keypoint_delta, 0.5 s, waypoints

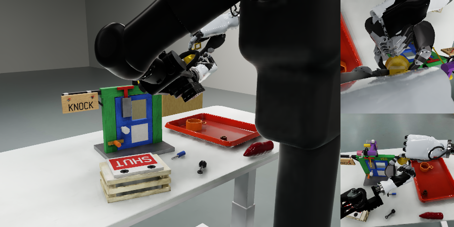R 74 69 1011, -48 88 -4, -72 -42 -55, 23, tips -29 106 192, -37 160 215, -42 112 160, -63 117 152, -84 123 145. L 55 90 1017, -43 -37 83, 72 42 55, 37, tips 22 114 189, 23 188 198, 32 129 148, 54 134 141, 75 138 136. Camera 391, 0 25 97, 100 0 0

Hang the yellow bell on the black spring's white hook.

R500499499510506508487492490t500498500i501506500 L502500500474485479527516520
